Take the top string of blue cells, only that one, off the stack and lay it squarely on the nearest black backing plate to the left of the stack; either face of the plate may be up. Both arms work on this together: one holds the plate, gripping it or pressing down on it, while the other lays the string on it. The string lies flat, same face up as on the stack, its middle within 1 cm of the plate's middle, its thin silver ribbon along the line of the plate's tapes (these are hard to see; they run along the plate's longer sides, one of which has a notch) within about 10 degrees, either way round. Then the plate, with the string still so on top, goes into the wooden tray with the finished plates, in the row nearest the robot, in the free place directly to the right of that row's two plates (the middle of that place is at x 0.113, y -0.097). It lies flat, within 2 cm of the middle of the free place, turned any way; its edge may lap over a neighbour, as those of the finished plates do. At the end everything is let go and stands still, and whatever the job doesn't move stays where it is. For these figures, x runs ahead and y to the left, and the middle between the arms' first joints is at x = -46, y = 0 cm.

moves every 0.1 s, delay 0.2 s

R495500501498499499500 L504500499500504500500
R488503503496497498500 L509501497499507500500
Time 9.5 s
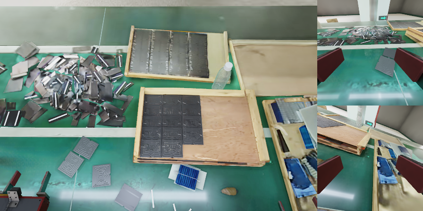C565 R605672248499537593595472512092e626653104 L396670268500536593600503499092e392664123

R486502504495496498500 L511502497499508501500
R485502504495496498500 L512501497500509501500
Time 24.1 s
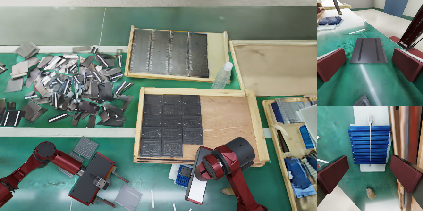C565 R529691266500600500532500595071e575644208 L464696253578547458452501412084e375634218

R500502500
R500502501
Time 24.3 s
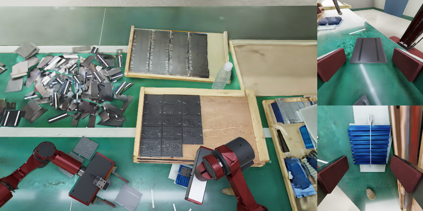C565 R529691266500600500532500595071e575644208 L464696253578547458452501412084e375634218

R500503501
hold
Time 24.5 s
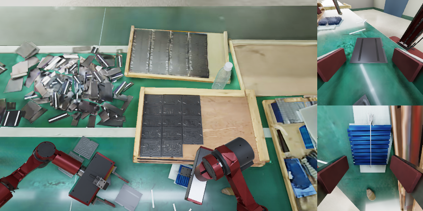C565 R529692266500600500532500595071e575644208 L464696253578547458452501412084e375634218

R500502500
R500503500
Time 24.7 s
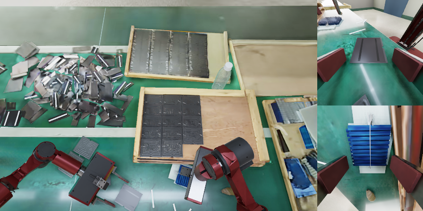C565 R529692266500600500532500595071e575644208 L464696253578547458452501412084e375634218

R500502500 L500501500
R500502500
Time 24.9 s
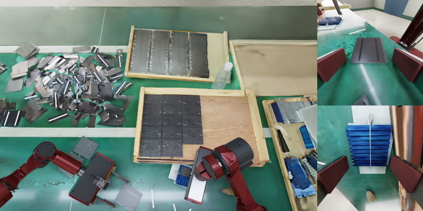C565 R529693266500600500532500595071e575644208 L464696253578547458452501412084e375634218

R501502500
R500502500 L500501500
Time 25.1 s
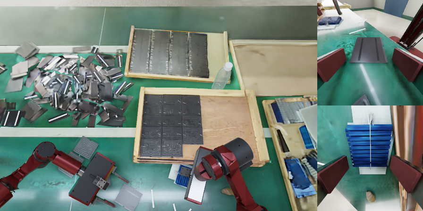C565 R529693266500600500532500595071e575644208 L464696253578547458452500412084e375634218

R500502500
R500503500
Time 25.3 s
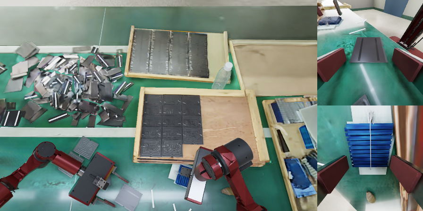C565 R529694266500600500532500595071e575644208 L464697253578547458452501412084e375634218

R500502500
R500502500 L500501500
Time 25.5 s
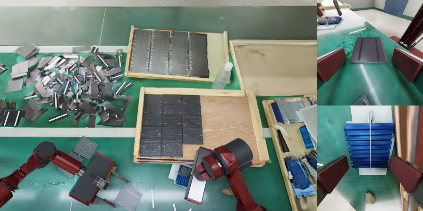C565 R529694266500600500532500595071e575644207 L464697253578547458452501412084e375634218

R500503500
R500502500 L500501500
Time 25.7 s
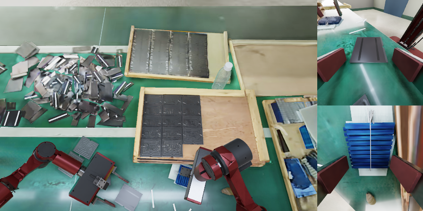C565 R529695266500600500532500595071e575644207 L464697253578547458452501412084e375634218

hold
hold
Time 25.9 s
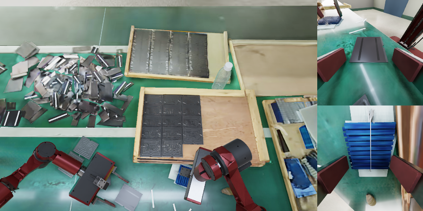C565 R529695266500600500532500595071e575645207 L464697253578547458452501412084e375634218

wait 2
R500501501 L500501500
R500501501
hold
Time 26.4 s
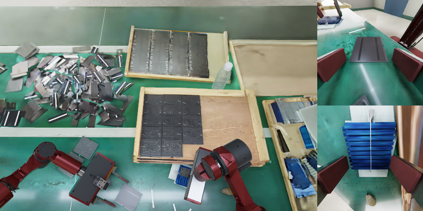C565 R529696266500600500532500595071e575645207 L464697253578547458452500412084e375634218

hold
hold
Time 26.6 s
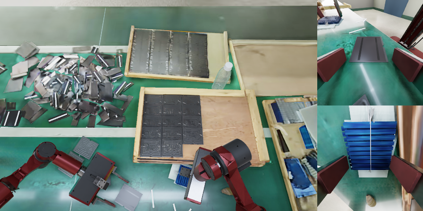C565 R529696266500600500532500595071e575645207 L464697253578547458452500412084e375634218

hold
R501501501501499500482 L500501500500500500474
R500500500501499500482 L500501500500500500474
R500500500500500500494 L500500500500500500492
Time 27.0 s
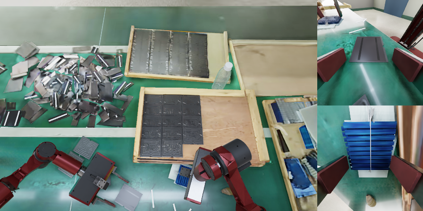C565 R529696266500600500532500595066e575645207 L464697253578547458452500412075e375634218

R500500500500500500494 L500500501500500500492
R500500500500500500494 L500500500500500500492
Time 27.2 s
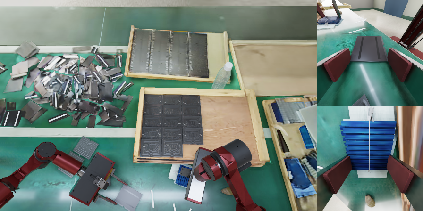C565 R529696266500600501531499595060e576645207 L464697253578547458452500412066e375634218

R500501500500500500504
hold
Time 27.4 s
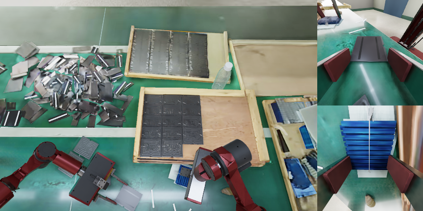C565 R529696266500600501531499595060e576645207 L464697253578546458452500412066e375634218

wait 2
R500498500
R500497500
R500493500
R499489500
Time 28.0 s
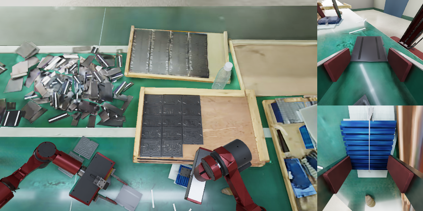C565 R530696266500600500531500595060e576645207 L464697253578546458452500412066e375634218

R496486499
R494483498
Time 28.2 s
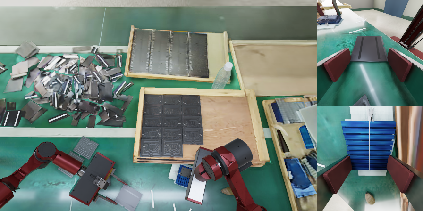C565 R530694266500600500531499595060e575644208 L464697253578546458452500412066e375634218

R493486498
R493490499
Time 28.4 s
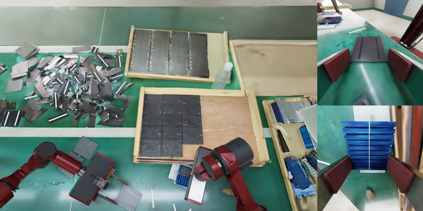C565 R528690266500600500531500595060e574643209 L464697253578546458452500412066e375634218

R496495499
hold
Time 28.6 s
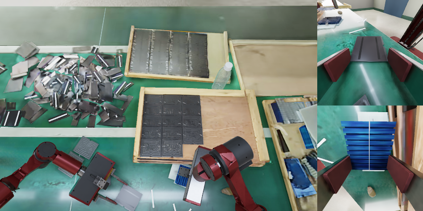C565 R527688266500600500531499595060e573642209 L464697253578546458452500412066e375634218

hold
hold
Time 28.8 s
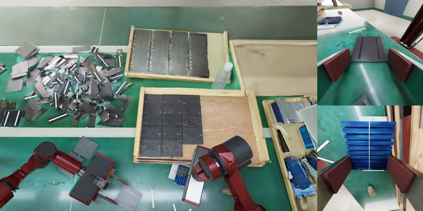C565 R527687266500600501531499595060e573642209 L464697253578546458452500412066e375634218

R489503498500501501500e493498498
R460510490499505501500e473494494
R428516477498508501500e451487487
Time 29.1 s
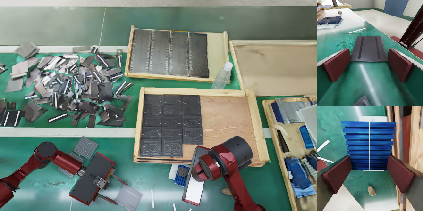C565 R525687265500600501532499595060e570641209 L464697253578546458453500412066e375634218

R410518464499509500500e439482480
R410516457500508499500e440479476
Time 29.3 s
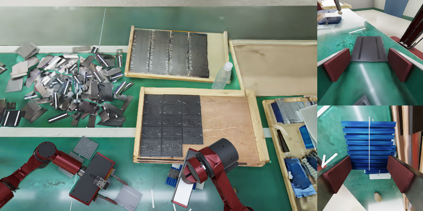C565 R515690262499600499538501593060e565640207 L464697253578546458453500412066e375634218

R425512458501505500500e450480477
R453506470501503500500e469487483
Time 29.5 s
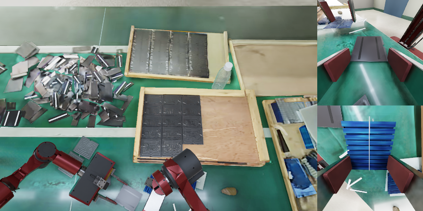C565 R490695252500600499546501589060e549635201 L464697253578546458453500412066e375634218

R482501487e488494493
R497500498
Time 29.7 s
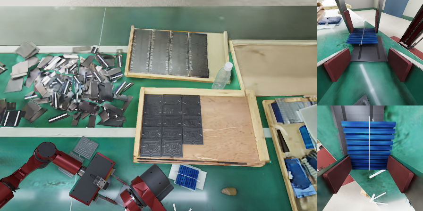C565 R479697245500600500548500588060e542632198 L464697253578546458453500412066e375634218

hold
hold
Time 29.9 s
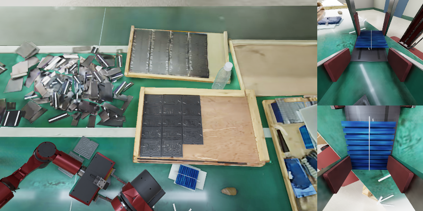C565 R478697244500600500548500588060e541631197 L464697253578546458453500412066e375634218

hold
R499500501
R498500502
R498500501
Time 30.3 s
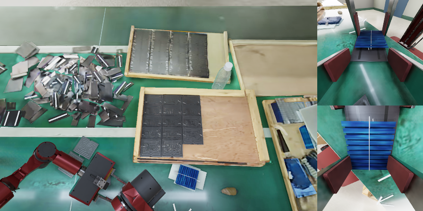C565 R478697245500600500548500587060e541631197 L464697253578546458453500412066e375634218

R497501502
R497501502
